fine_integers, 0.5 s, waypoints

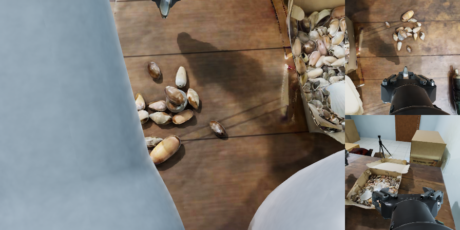R 298 -340 166, 77 20 -60, 27 -96 2, 103. L 452 111 68, 0 0 -100, 5 100 0, 16. Camera 13 200 850, 32 -10 -94, -9 -99 7
29767,-34027,16559,-26974,-3784,-13442,10320,45237,11102,6793,-716,-31373,50,1588

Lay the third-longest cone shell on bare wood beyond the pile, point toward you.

29767,-34027,16559,-26974,-3784,-13442,10320,45522,11403,1889,-1004,-31394,-59,930
